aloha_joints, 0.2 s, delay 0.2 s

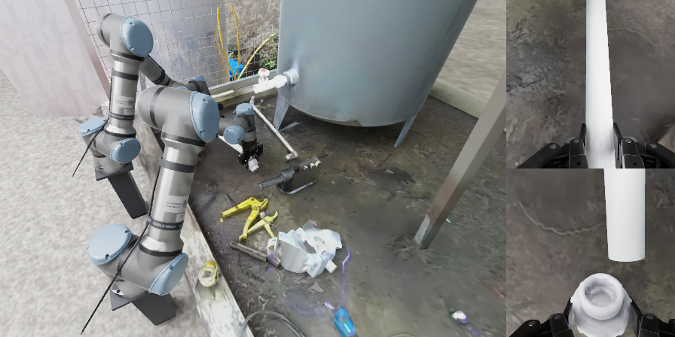R joints -48 -132 -89 -50 83 -60, 607 31 51, 6 -10 -99, 98 21 4, 63. L joints -59 -119 -117 -41 63 107, 551 329 59, 12 -45 -88, -96 -27 0, 32. Camera 188 -794 958, 32 63 -71, 89 -46 0
[-1.034, -2.082, -2.050, -0.719, 1.102, 1.862, 0.37, -0.830, -2.312, -1.558, -0.871, 1.456, -1.044, 0.72]

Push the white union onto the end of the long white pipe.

[-1.032, -2.077, -2.058, -0.716, 1.102, 1.864, 0.00, -0.750, -2.423, -1.334, -1.175, 1.232, -0.998, 0.26]
